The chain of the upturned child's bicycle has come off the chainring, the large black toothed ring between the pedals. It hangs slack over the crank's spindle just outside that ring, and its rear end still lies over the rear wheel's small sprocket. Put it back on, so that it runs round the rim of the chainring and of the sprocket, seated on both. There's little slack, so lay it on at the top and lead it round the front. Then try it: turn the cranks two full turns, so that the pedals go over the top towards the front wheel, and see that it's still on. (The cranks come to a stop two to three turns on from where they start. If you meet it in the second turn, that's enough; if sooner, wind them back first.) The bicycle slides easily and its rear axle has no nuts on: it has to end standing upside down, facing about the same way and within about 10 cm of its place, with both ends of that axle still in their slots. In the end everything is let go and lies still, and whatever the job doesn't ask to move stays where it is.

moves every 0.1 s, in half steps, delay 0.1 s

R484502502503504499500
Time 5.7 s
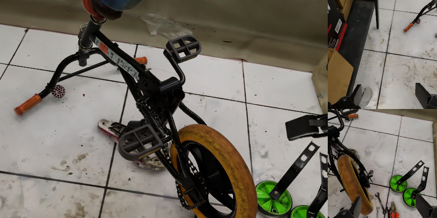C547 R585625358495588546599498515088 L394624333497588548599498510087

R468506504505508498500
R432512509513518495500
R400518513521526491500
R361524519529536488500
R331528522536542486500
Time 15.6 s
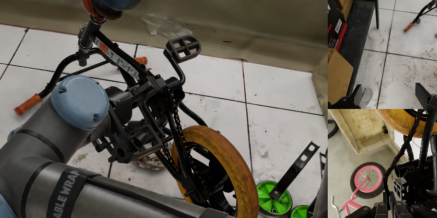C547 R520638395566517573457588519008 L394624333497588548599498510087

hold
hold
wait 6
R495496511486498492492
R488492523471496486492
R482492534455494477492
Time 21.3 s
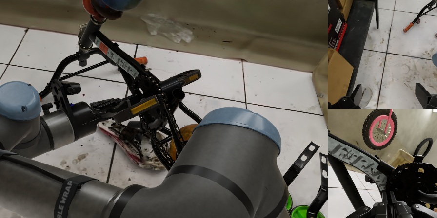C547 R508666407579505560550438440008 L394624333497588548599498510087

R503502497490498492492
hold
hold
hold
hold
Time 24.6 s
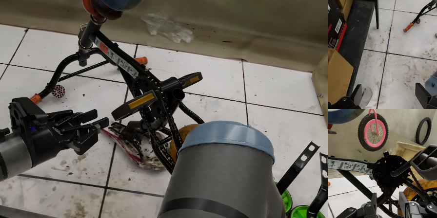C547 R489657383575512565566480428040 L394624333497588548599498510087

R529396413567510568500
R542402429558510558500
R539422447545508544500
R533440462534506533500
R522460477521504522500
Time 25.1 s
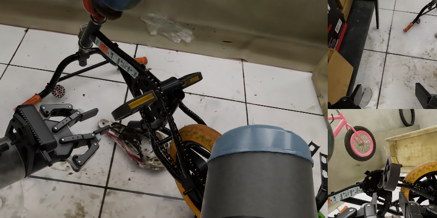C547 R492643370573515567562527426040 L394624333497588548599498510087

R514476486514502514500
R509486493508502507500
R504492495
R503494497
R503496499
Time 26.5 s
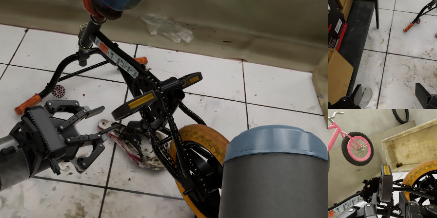C547 R495639368573515567558538428040 L394624333497588548599498510087

R542508541511498509505
R541508538507500505500
R538508535
R527506524
R517506516
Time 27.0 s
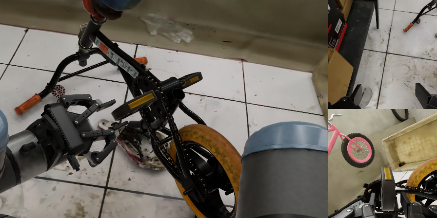C547 R500640373572514568557544431045 L394624333497588548599498510087

R511504509
R507502505
R503502503
hold
R501502503500500500460
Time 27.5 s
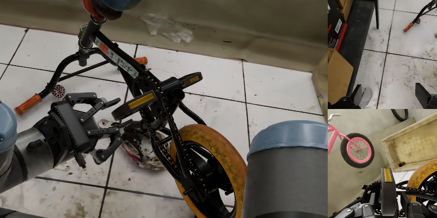C547 R502640375572514568557544431045 L394624333497588548599498510087

R500502500500500500460
R500502500500500500460
hold
R500500500500500500464
R500500500500500500479
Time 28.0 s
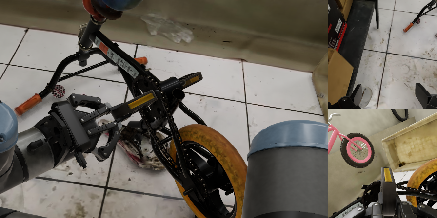C547 R502641375572514568557544431021 L394624333497588548599498510087

R500500500500500500480
R500500500500500500480
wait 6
R496494505
R492490510500498500490
R483482521501496498490
R475478531501494498490
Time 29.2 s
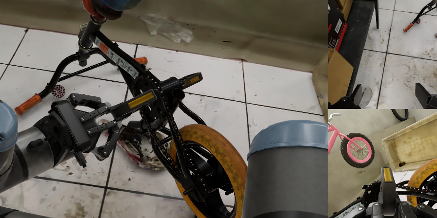C547 R502640375572514568557544431020 L394624333497588548599498510087

R462476545499492497490
R451476558499490497490
R442484567498490499490
R438494574498488499490
R438510574497488501490
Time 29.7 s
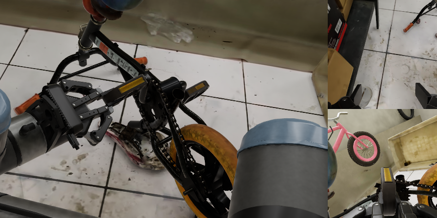C547 R496637382569514571560544433020 L394624333497588548599498510087

R438524574495488502490
R440540568494490504490
R443552565493492506490
R449566557493494506490
R456576549493494508490
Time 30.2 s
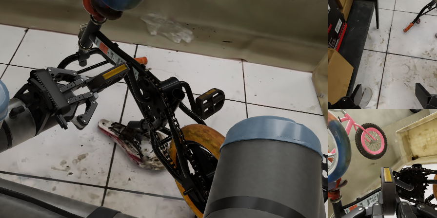C547 R487641393565517575563543436020 L394624333497588548599498510087

R465586538493496508490
R473592530493496508490
R482598517491498507490
R491602505491500507490
R503602493491504507490
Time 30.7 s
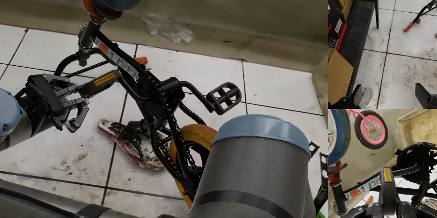C547 R482653398562522575563543435020 L394624333497588548599498510087

R512600481491506507490
R523594470493508506490
R532590459493508506490
R540580449494510504490
R546570441494510504490
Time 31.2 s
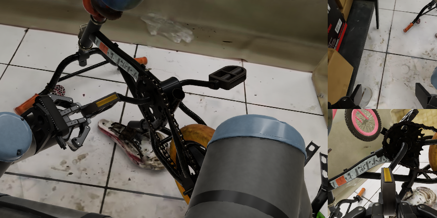C547 R484668396563527572560542432020 L394624333497588548599498510087

R552554435497510503490
R557542428497512501490
R561526424498512499490
R564512422500512500490
R564496422501512498490
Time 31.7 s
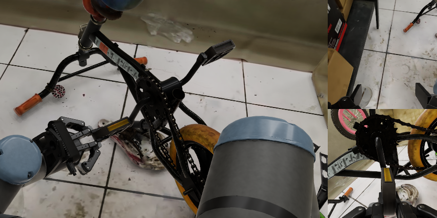C547 R492676386567530568555542428020 L394624333497588548599498510087

R564482422502512496490
R560464427504510495490
R558452431505510493490
R551438439505508493490
R546426445506506491490
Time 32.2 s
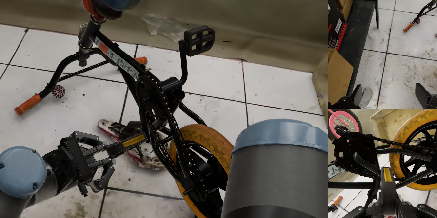C547 R501673375571527565552541425020 L394624333497588548599498510087

R537416457507504492490
R530408465507504492490
R520402478507502492490
R511398489507500492490
R500406500507498492490
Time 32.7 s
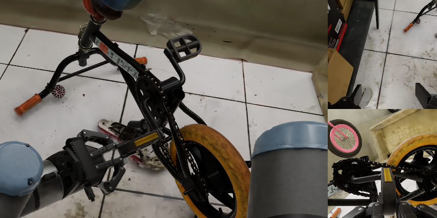C547 R507661369574522564552542425020 L394624333497588548599498510087

R494414509507496492490
R488432513505496493490
R488446514504496495490
R489464511
R493478508
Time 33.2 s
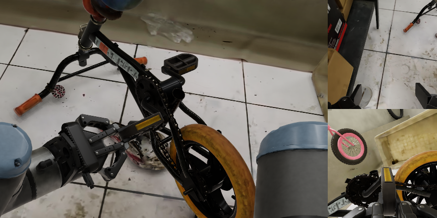C547 R506649370574517565555542427020 L394624333497588548599498510087

R496488505
R497494503
hold
hold
hold
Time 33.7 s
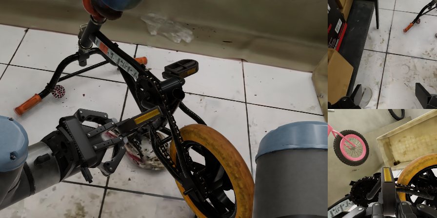C547 R506647371573517566555542428020 L394624333497588548599498510087

hold
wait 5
R497496501
R495488507
R488474514501498498490
R483462521502496496490
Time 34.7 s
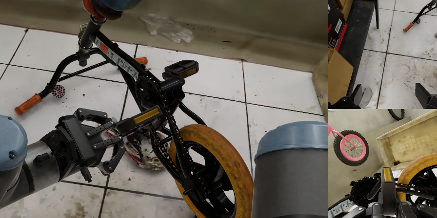C547 R505646371573517566555542428020 L394624333497588548599498510087

R472452536502492496490
R461446547504490495490
R452450560502490496490
R443456570502488496490
R437472576501488498490
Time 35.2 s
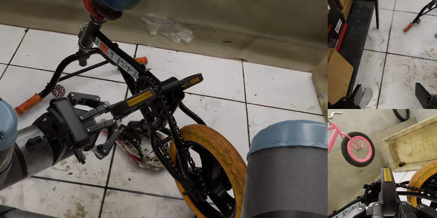C547 R501639377571514569558542431020 L394624333497588548599498510087

R433486579500488500490
R433504579497488501490
R433520579497488503490
R437538576496488505490
R439552570495490507490
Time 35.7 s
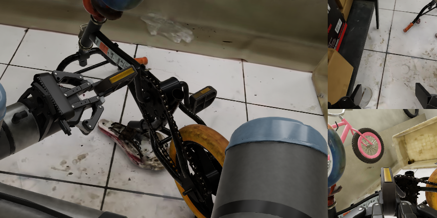C547 R491638388567515573562542434020 L394624333497588548599498510087

R447568561494492509490
R453580552493492508490
R464590541492496510490
R473598530492496510490
R485604516492498510490
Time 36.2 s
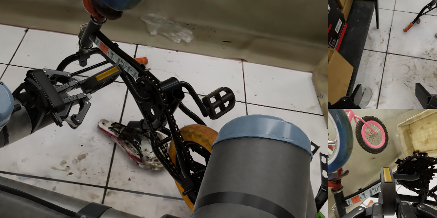C547 R483648397563520575563542435020 L394624333497588548599498510087

R494608504492500510490
R506606490493504508490
R516606476491506507490
R528598464491508505490
R537592452491508505490
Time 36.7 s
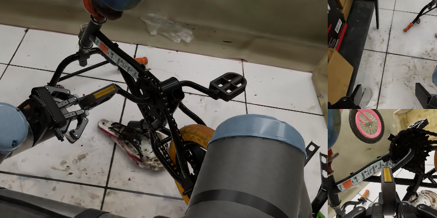C547 R483663398563526574561543433020 L394624333497588548599498510087

R548578442494510504490
R555566434496510505490
R561548425497512503490
R567536421497512501490
R568516418498512499490
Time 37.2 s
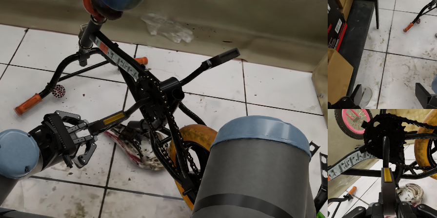C547 R489675389566530569556542429020 L394624333497588548599498510087

R571500417501512498490
R570482418502512496490
R568466422504512495490
R564448429505510493490
R559434434506508491490
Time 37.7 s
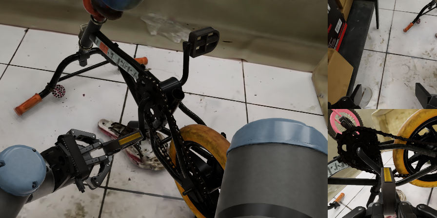C547 R499674377570529565552542425020 L394624333497588548599498510087

R547428448506506491490
R538426459506504491490
R526436474505504493490
R518444483504502495490
R511460489
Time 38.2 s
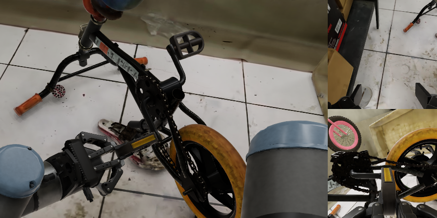C547 R506665370573524564551541425020 L394624333497588548599498510087

R507474494
R503484497
R503492499
R501494498
R500496500
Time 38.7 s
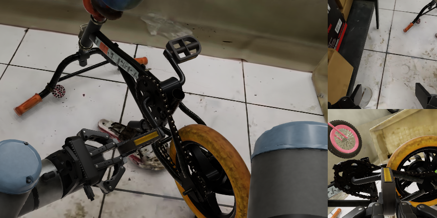C547 R507661369574522563552542425020 L394624333497588548599498510087

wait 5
R503496499
R503494499
R503494499
R503492499
R503492499
R500500500
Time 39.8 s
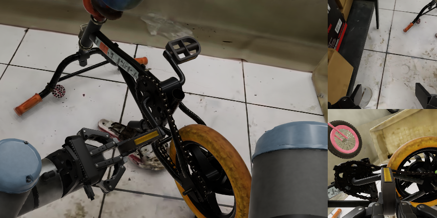C547 R507660369574522563552542425020 L394624333497588548599498510087

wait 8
R503492499
R503482499503500499490
R503466497503500497490
R503450497504498495490
R498430504505498493490
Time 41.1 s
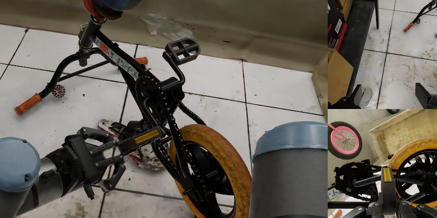C547 R507659369574522563552542425020 L394624333496588548599498510087

R494414510506496491490
R485408522506494491490
R476406533507492492490
R464414546505490493490
R456422555505490493490
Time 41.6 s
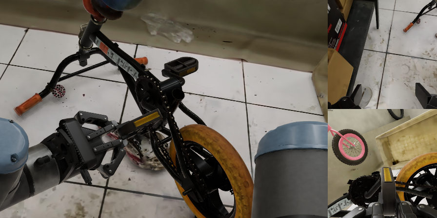C547 R505647371574517566555542428020 L394624333496588548599498510087

R448436565502488494490
R443448572502488496490
R436466578501488498490
R433482581500486500490
R433500581499488502490
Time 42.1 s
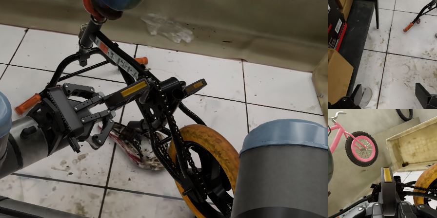C547 R497637381570514570560542432020 L394624333496588548599498510087

R433516581497488503490
R441530571496490505490
R447540561496490505490
R460540546496492505490
R470538535497494503490
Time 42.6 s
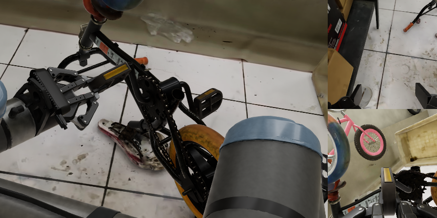C547 R488640392566516574563542435020 L394624333496588548599498510087

R480528522
R488518513
R493512506
R497506503
R499504502
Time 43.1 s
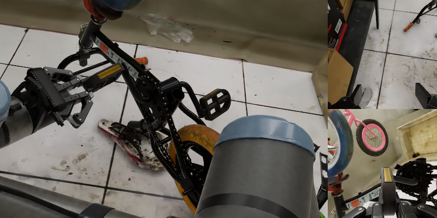C547 R485643395564518575564542435020 L394624333496588548599498510087

hold
hold
hold
hold
hold
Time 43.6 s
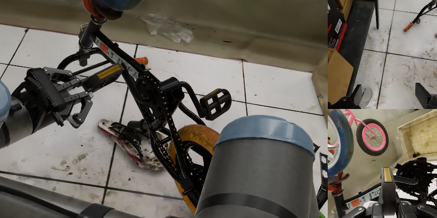C547 R485644395564518575564542436020 L394624333496588548599498510087

hold
hold
hold
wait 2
R501500498500500500540
R501500498500500500540
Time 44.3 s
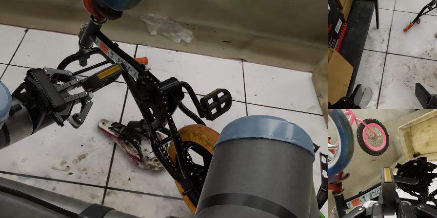C547 R485644396564518575564542436020 L394624333497588548599498510087

R501500498500500500540
R501498498500502500540
R501498498499502502535
R501498498499502502521
R501498498499500502507
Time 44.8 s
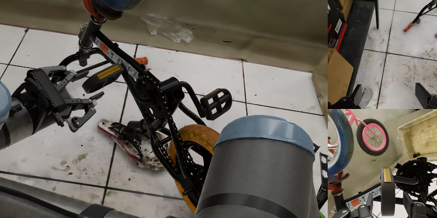C547 R485644395564518575564541436056 L394624333497588548599498510087

hold
hold
hold
hold
hold
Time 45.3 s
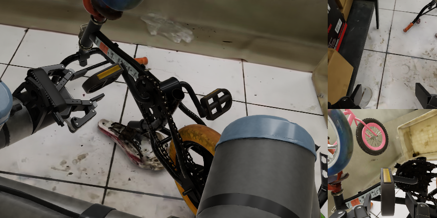C547 R485644395564518575564542435060 L394624333497588548599498510087

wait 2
R484496485
R470492468
R461498437494508498500
R458508412489514495500
R479524403481524492500
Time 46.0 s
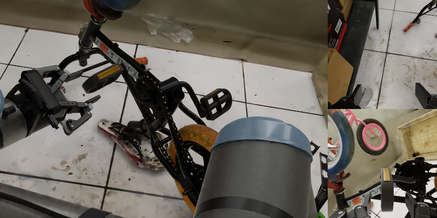C547 R483643392564519575564541435060 L394624333497588548599498510087

R498538404475530492500
R510540422475530492500
R517538438477526493500
R512528460484518496500
R508518475491512496500
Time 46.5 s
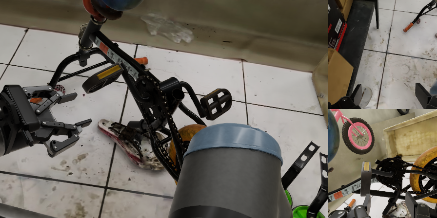C547 R482647379574524563556531423060 L394624333497588548599498510087

R505510487494506498500
R502506494
R501504498
hold
hold
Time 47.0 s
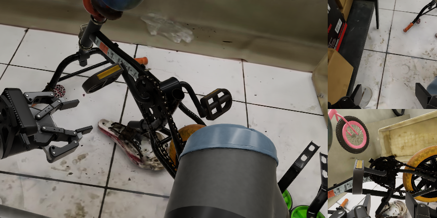C547 R483649377576525560553528420060 L394624333497588548599498510087

hold
hold
hold
hold
hold
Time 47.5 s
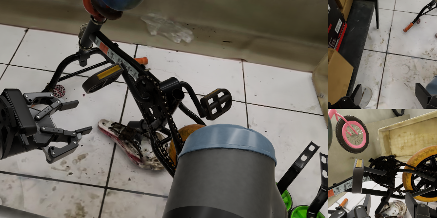C547 R483649377576525559553528420060 L394624333497588548599498510087

hold
hold
hold
hold
hold
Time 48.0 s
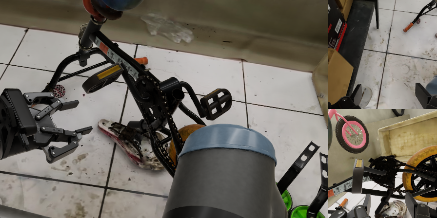C547 R483649377576525559553528420060 L394624333497588548599498510087

hold
hold
hold
hold
hold
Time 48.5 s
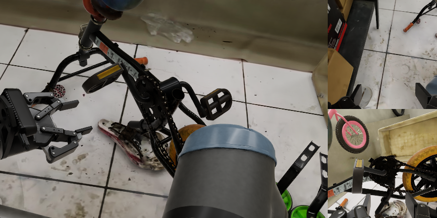C547 R483649377576525559553528420060 L394624333497588548599498510087

done
